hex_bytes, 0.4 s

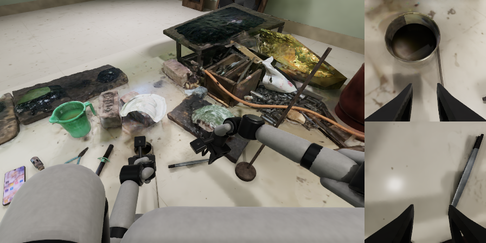R 98 605 384, -29 94 -17, -49 1 87, 40. L -159 677 417, -7 74 67, 99 -1 11, 28. Base. Camera 741, 0 72 69, 100 0 0

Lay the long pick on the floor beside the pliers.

8008008008008008008AA83893980889B7CD7A1B30800800800
